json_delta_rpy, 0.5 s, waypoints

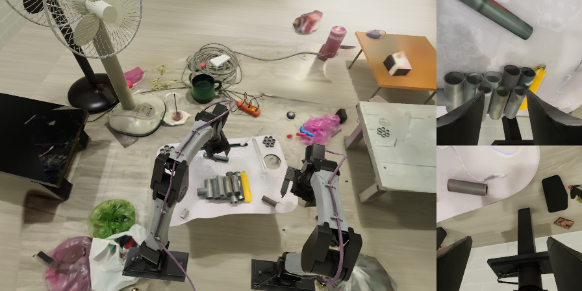R 246 -256 128, 15 -1 -99, -30 -95 -3, 86. L 412 40 112, 18 -12 -98, 45 -88 19, 48. Camera -110 21 985, 55 3 -84, 9 -100 2

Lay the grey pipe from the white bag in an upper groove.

{"right": {"position": {"x": 0.1, "y": 0.0, "z": 0.0}, "rotation": {"roll": 0.0, "pitch": 0.0, "yaw": -0.1}, "grip": 1.00}, "left": {"position": {"x": 48.1, "y": 30.8, "z": -18.4}, "rotation": {"roll": -0.4, "pitch": 8.0, "yaw": 49.7}, "grip": 0.54}}
